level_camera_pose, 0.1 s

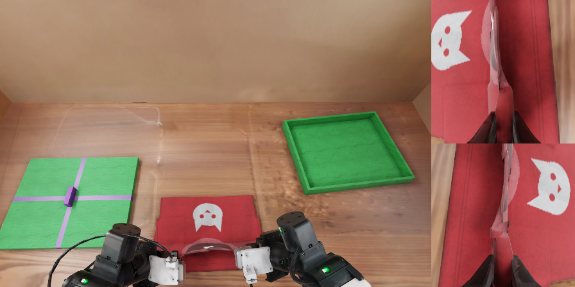R 90 704 140, -56 77 30, -11 -43 90, 11. L -120 715 124, 50 80 34, 1 39 -92, 11. Camera 783, 0 83 55, 100 0 0
R523676285444577530489457590011 L470679281550580534501539408011

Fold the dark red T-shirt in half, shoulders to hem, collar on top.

R523678284444578528489460591000 L470678281550579537501542409000
